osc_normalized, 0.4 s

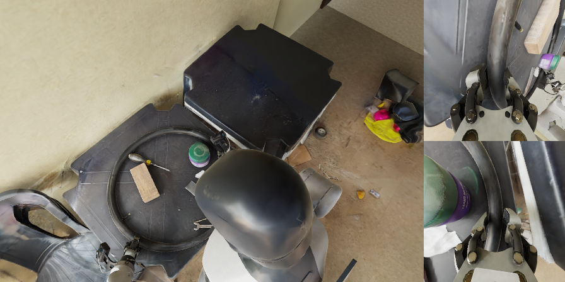R 405 -274 24, 66 -10 -74, -14 -99 1, 32. L 360 276 30, 51 -46 -72, 25 -73 64, 34. Camera 59 127 1198, 32 -31 -90, -69 -72 0

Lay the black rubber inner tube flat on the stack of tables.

[0.042, -0.042, 0.484, 0.000, 0.000, 0.000, 1.00, 0.057, -0.037, 0.483, -0.002, -0.009, -0.012, 1.00]
